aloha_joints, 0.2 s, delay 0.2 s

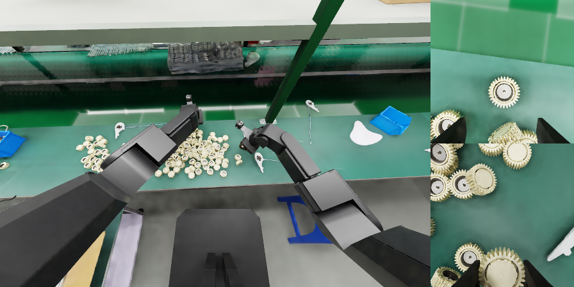R joints -16 16 24 -82 -21 30 65, 533 -110 81, 27 33 -90, 77 -63 0, 30. L joints 38 -7 -47 52 41 39 -50, 684 139 69, 43 7 -90, 17 -99 0, 50. Torso joints 20. Base. Camera 218 24 645, 50 0 -87, 0 -100 0
[0.670, -0.128, -0.813, 0.916, 0.723, 0.683, -0.870, 0.50, -0.278, 0.286, 0.426, -1.425, -0.373, 0.527, 1.134, 0.30, 0.020, 0.000, 0.000, 0.000]

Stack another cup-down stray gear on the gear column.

[0.670, -0.128, -0.813, 0.916, 0.723, 0.683, -0.870, 0.51, -0.278, 0.404, 0.366, -1.428, -0.466, 0.610, 1.135, 0.23, 0.020, 0.000, 0.000, 0.000]
